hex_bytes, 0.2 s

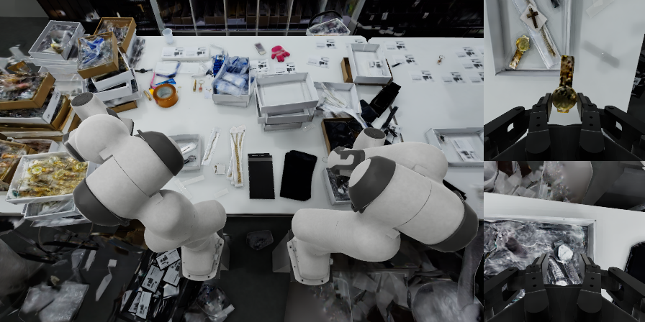R 452 1020 400, 3 98 -19, -99 0 -11, 43. L -502 912 514, 0 100 -1, 9 -1 -100, 33. Camera 1113, -1 89 45, 100 1 0

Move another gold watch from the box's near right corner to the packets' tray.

8008008008008008007FD93C6EE97D8088047F3FFF
